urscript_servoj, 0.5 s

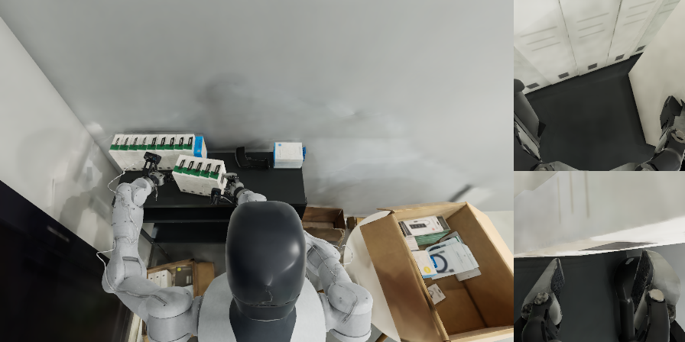R joints -38 -87 35 -83 -106 -22 39, 569 140 73, 75 55 -37, 54 -19 82, 70. L joints 41 -42 -66 -63 29 -28 -38, 641 414 71, 79 -36 -50, -38 -92 8, 119. Camera -82 -6 1125, 55 0 -83, -3 -100 -2
servoj([-0.6634, -1.5165, 0.6176, -1.4400, -1.8574, -0.3812, 0.6814]) # right
rq_move(106) # right
servoj([0.7212, -0.7319, -1.1596, -1.0965, 0.5125, -0.4911, -0.6598]) # left
rq_move(2) # left

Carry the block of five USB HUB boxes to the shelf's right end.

servoj([-0.6355, -1.5549, 0.6309, -1.4678, -1.8276, -0.4251, 0.7511]) # right
rq_move(107) # right
servoj([0.7011, -0.7205, -1.1747, -1.1627, 0.4708, -0.4516, -0.7377]) # left
rq_move(0) # left
